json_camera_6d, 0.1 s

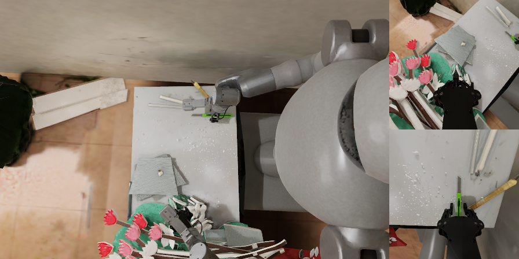R 75 -63 1281, -13 20 97, 2 -98 20, 33. L -67 303 1099, -39 -29 88, 74 -67 11, 0. Camera 1283, 0 -15 -99
{"right": {"position": [0.075, -0.063, 1.281], "rotation": [-0.991, -0.047, -0.127, 0.021, -0.980, 0.200], "gripper": 0.033}, "left": {"position": [-0.067, 0.303, 1.099], "rotation": [-0.555, -0.686, -0.471, 0.736, -0.668, 0.105], "gripper": 0.000}}

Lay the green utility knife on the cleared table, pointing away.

{"right": {"position": [0.073, -0.062, 1.293], "rotation": [-0.990, -0.048, -0.134, 0.020, -0.980, 0.200], "gripper": 0.002}, "left": {"position": [-0.067, 0.303, 1.099], "rotation": [-0.556, -0.685, -0.471, 0.736, -0.669, 0.105], "gripper": 0.000}}
